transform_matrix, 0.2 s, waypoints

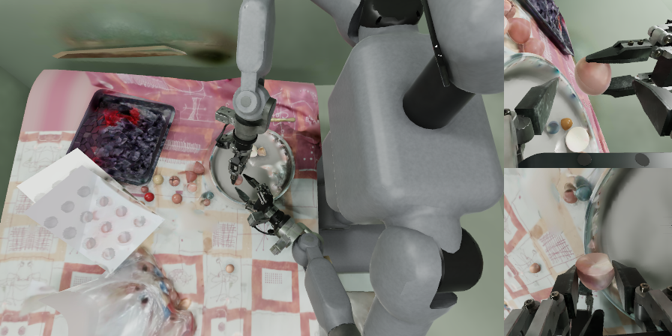R 308 -36 130, 17 45 -87, -40 -78 -48, 37. L 293 -22 128, 69 -72 -2, -36 -36 86, 74. Camera 261 208 1064, 0 -29 -96, -100 1 0
right matrix: 0.898 -0.405 0.174 0.308 -0.438 -0.777 0.452 -0.036 -0.047 -0.482 -0.875 0.130; gripper: 0.037
left matrix: 0.627 -0.358 0.692 0.293 0.590 -0.362 -0.722 -0.022 0.509 0.860 -0.016 0.128; gripper: 0.074

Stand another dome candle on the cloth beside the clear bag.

right matrix: 0.898 -0.404 0.174 0.308 -0.437 -0.777 0.453 -0.036 -0.048 -0.483 -0.874 0.130; gripper: 0.000
left matrix: 0.620 -0.348 0.703 0.300 0.599 -0.368 -0.711 -0.023 0.506 0.862 -0.020 0.126; gripper: 0.075
